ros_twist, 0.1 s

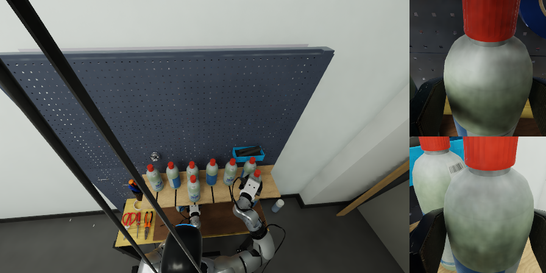R 346 -291 467, 85 -51 -9, -52 -86 -2, 58. L 377 17 142, 96 18 -22, 19 -98 -1, 59. Camera -41 -61 1145, 70 2 -72, 4 -100 1

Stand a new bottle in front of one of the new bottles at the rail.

right_twist: {linear: {x: 0.000, y: 0.000, z: 0.000}, angular: {x: -0.02, y: 0.01, z: -0.01}}
right_gripper: {position: 0.022}
left_twist: {linear: {x: -0.065, y: -0.031, z: 0.030}, angular: {x: -0.01, y: 0.00, z: -0.36}}
left_gripper: {position: 0.018}
